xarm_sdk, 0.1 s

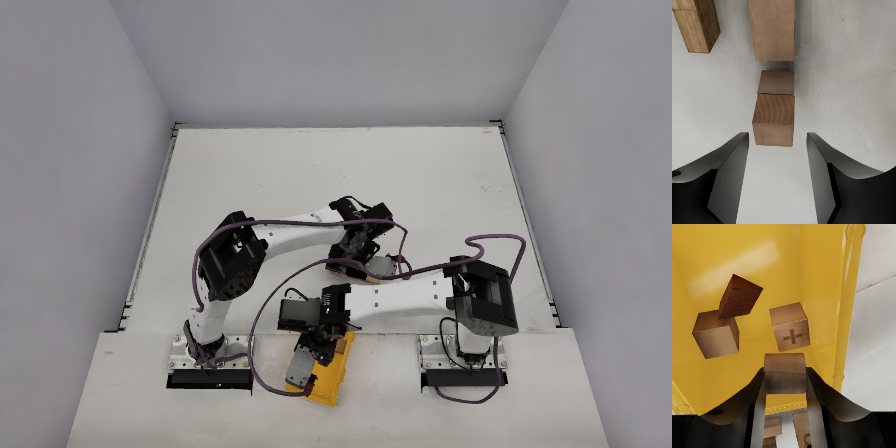R 40 36 77, -10 20 -97, 37 92 15, 29. L 220 -4 74, 5 -4 -100, -95 30 -6, 47. Camera -164 -6 964, 48 1 -88, 0 -100 -1
right.set_servo_cartesian([39.6, 35.5, 76.7, 171.1, -9.6, 159.8])
right.set_gripper_position(265)
left.set_servo_cartesian([219.9, -3.5, 73.6, -176.4, -1.1, -107.3])
left.set_gripper_position(429)

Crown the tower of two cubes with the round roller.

right.set_servo_cartesian([38.0, 21.8, 137.0, 169.7, -10.5, 157.9])
right.set_gripper_position(142)
left.set_servo_cartesian([219.4, 14.8, 107.3, -174.5, -3.5, -107.4])
left.set_gripper_position(427)
